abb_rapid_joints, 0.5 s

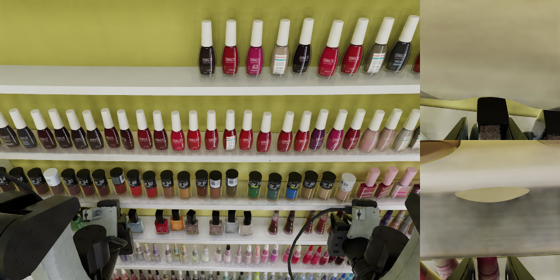R joints -11 140 43 80 -11 -2, 482 -310 -75, 97 1 -26, 0 -100 -1, 25. L joints -7 141 43 82 -12 -3, 480 230 -87, 95 10 -28, 10 -99 0, 29. Camera 66 -16 503, 77 3 -63, 2 -100 -1
T_ROB_R: MoveAbsJ [-11.0,139.5,43.5,80.5,-10.7,-2.3], vmax, fine, tool0;
T_ROB_R: g_MoveTo 25.3;
T_ROB_L: MoveAbsJ [-6.6,141.3,43.0,81.7,-11.8,-3.5], vmax, fine, tool0;
T_ROB_L: g_MoveTo 28.6;

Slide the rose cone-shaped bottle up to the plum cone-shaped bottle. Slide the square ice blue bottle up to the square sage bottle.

T_ROB_R: MoveAbsJ [-11.6,139.3,44.9,79.9,-11.7,-2.4], vmax, fine, tool0;
T_ROB_R: g_MoveTo 8.4;
T_ROB_L: MoveAbsJ [-5.5,141.1,44.3,81.6,-9.7,-2.7], vmax, fine, tool0;
T_ROB_L: g_MoveTo 9.0;
